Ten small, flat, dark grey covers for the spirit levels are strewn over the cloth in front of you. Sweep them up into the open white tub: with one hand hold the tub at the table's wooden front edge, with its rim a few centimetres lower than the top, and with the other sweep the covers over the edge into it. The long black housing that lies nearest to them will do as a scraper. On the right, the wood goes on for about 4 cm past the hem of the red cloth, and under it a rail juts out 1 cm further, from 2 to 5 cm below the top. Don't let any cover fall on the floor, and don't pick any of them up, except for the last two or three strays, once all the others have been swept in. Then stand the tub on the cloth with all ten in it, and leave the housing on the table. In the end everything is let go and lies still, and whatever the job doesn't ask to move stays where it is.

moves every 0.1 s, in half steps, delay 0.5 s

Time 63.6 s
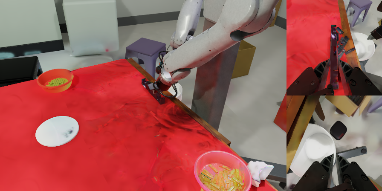C537 R538686521495599509552494585003e560551543 L511671475473585546589503546021e568556414

L504502500
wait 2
R499500502 L504502502500486500500
R497500503 L504502500500472500500
R496500505 L510502507501466498500
R496500505 L510502511501464498500
L512502523502478496500
R499500502 L511502531502494496500
R499500502 L504500530
L503500523
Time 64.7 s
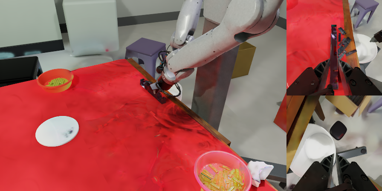C537 R538686522495599510552494586003e559551543 L511671476466584541581504558021e572557415

R498500504 L508500517500514500500
L512500514500528500500
R498500504 L511500509500532500500
R498500504 L511500509500532500500
L515500511500528500500
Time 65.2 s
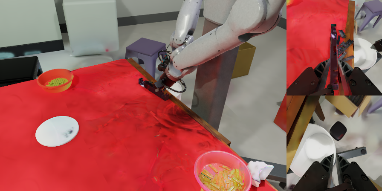C537 R537686522495599510551494586003e559551543 L513671482464585539575502566021e574559418

L517502512498522499500
L512500507498516499500
L516500509501514498500
L518500508500512500500
L518500510500512500500
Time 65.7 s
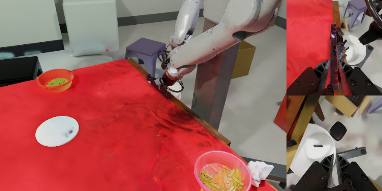C537 R537686523495599509552494585003e559551544 L519671486476584548590501544021e571558419

L503498499
L488494488500500500500
L477492483
L478492486499496502500
L478494491500494500500
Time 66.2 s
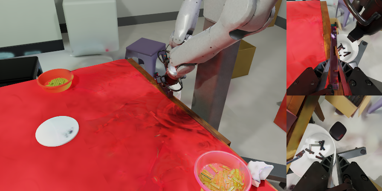C537 R537686523495599509552494585003e559551544 L524671489483585551595500532021e569557419

L479496489500494500500
L479496489
L481496489501494503500
L481498489501494503500
L484498491
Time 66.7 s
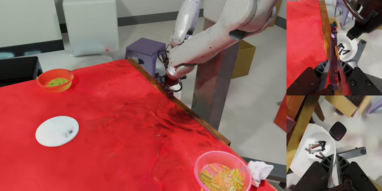C537 R537686523495599509552494585003e559551544 L523671487483585550594499533021e569557417

L485498494500496500500
L483498493
L483498493500496500500
L482496490
L482498490501496503500
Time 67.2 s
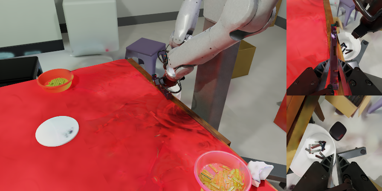C537 R537686523495599509552494585003e559551544 L520671484481585549593500536021e569557417

L482498490501494503500
L484498491
L486498492
L487498490500496500500
L485500489
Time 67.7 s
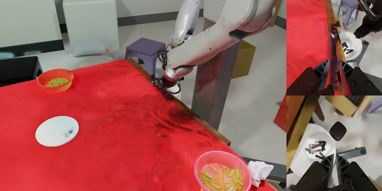C537 R537686523495599509552494585003e559551544 L519671483480585549593500537021e569557417

L487500490
L488498493
L489498491
L489498491
L490498493
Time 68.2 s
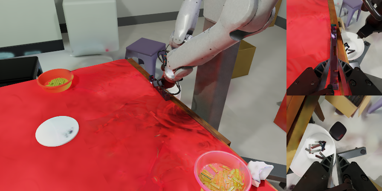C537 R537686523495599509552494585003e559551544 L518671482479585549592500540021e569557417

L493498497
L496500500
hold
hold
hold
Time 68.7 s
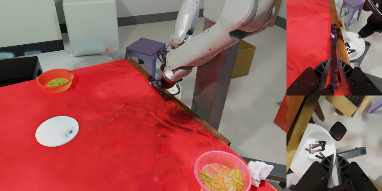C537 R537686523495599509552494585003e559551544 L517671481479585549592500540021e568557416

hold
R525502522e509494508
R574502565e527478523
R596500585e534472528
R566498559504498495497e521482518
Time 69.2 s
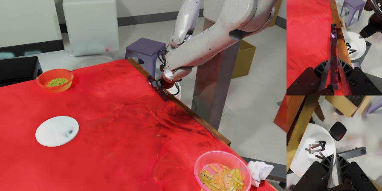C537 R537686523495599509552494585003e560550545 L516671481479585549592500540021e568556417

R519498517
hold
R496500498
hold
hold
R498496506e502496505
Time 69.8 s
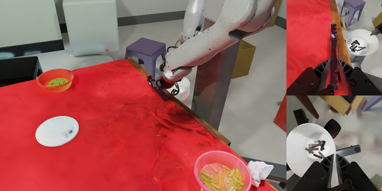C537 R550686534496599510552494585003e564547548 L516671481478585549592500540021e568556417

R496484520501502503498e505484519
R494466543502504505498e509468539
R495448563502506510498e513450556
R490430574503506512497e515434567
R488414573502502512498e510420574
R484402563500500511498e501408574
R481394549500498511498e491402570
R484392528497496507498e484402563
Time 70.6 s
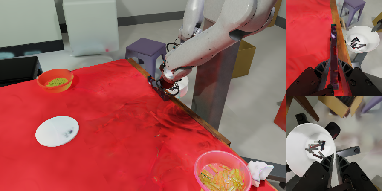C537 R547680540491599510554496584003e565540554 L516671481478585549592500540021e568556417

R489396506493494506498e475404552
R494402489492494503498e468412543
R502414475491494501498e466424533
R506428470492494499498e466438524
R509446473493496497498e471454516
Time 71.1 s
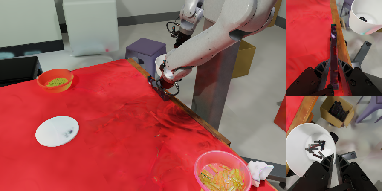C537 R542657552481598509555503583003e564521570 L516671481478585549592500540021e568556417

R508468482494496498497e481472509
R505486493e492488503
R504496502
hold
hold
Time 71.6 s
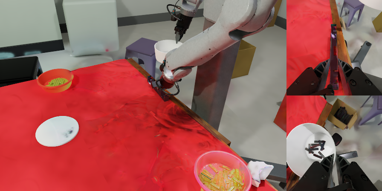C537 R541637546479598501552510585003e558504578 L516671481478585549592500540021e568556417

hold
R494504499e501506498
R476518496e499520497
R447534490e492540492
R418546482502502501497e486558487
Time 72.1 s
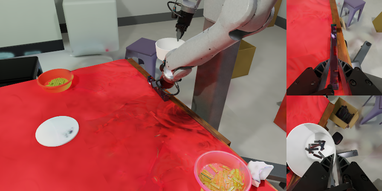C537 R541635545480598500551511586003e556503579 L516671481478585549592500540021e568556417

R392550473e479570482
R369548465e471576477
R354542461e462578473
R347532456e454576469
R349518452e450568465
R357506454e450558465
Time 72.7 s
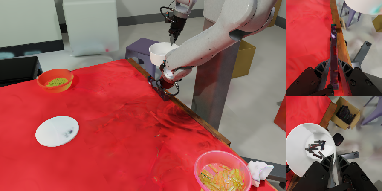C537 R528643543481598501551509586003e553511577 L516671481478585549592500540021e568556417

R377498458e454546469
R404494465e463532475
R440496477e477520483
R474498489e490508493
R497502497
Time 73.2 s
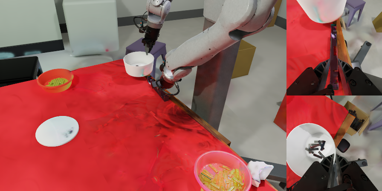C537 R494650534481598501551509586003e544527570 L516671481478585549592500540021e568556417

R504502500
hold
hold
R500516500e501510494
R499546502e501530477
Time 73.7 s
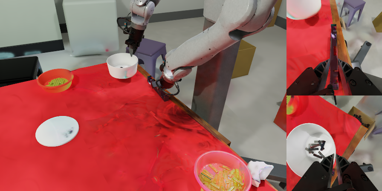C537 R481649529479598501551510586003e538533566 L516671481478585549592500540021e568556417

R501570498e501544461
R503562493e500540465
R501530492e500520480
R498506495
hold
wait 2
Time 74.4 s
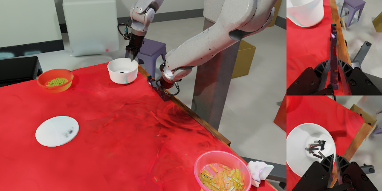C537 R481660530480598501551510586003e537538562 L516671481478585549592500540021e568556417

R501490498499500502537 L500488496500498500529
R501478498499500502538 L501476492500498500529
R501470503500500500528 L499470491502500501519
R500468504500500500508 L497468492
R498468504 L498468490
R501470503 L499468491
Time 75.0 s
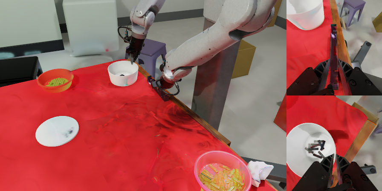C537 R481660529479598500551511585012e537539561 L516671481478585548591500541030e568556415

R501470503 L501470492
R501470503 L501470494
R500482504 L499480497
R501492503 L498490499
R501498503
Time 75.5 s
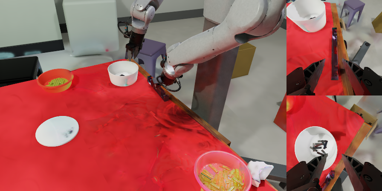C537 R481653529479598500551511585039e538535564 L517664478478585548591500541049e571556408

hold
hold
hold
hold
hold
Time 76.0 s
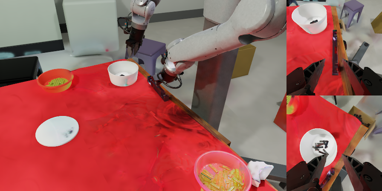C537 R481649529479598500551511585039e538532567 L517660477478585548591500541049e572555403

hold
hold
hold
hold
hold
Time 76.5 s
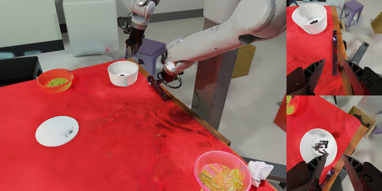C537 R481649529479598500551511585039e538532567 L517660477478585549591500541049e572555403

hold
hold
hold
hold
hold
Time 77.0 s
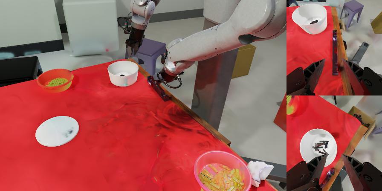C537 R481649529479598500551511585039e538532567 L517660477478585549591500541049e572555403

hold
hold
hold
hold
hold
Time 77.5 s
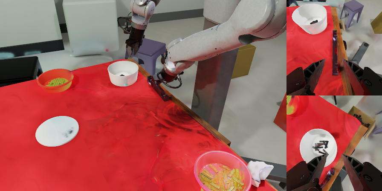C537 R481649529479598500551511585039e538532567 L517660477478585549591500541049e572555403

done
